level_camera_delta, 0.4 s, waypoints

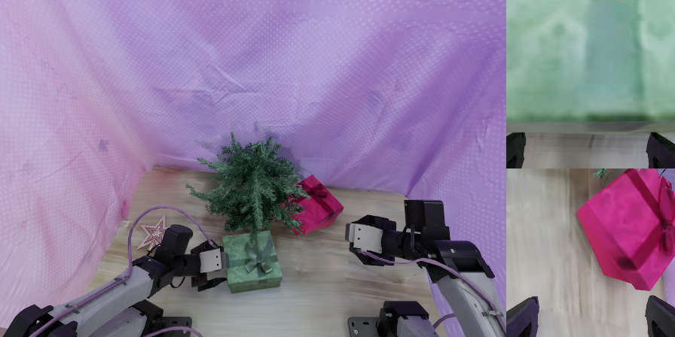R 248 639 290, -49 72 49, 17 -47 87, 63. L -113 770 266, 71 67 21, 15 15 -98, 74. Camera 828, -2 77 64, 100 3 0

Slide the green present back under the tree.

R500500500500500500499 L542486520514494486499
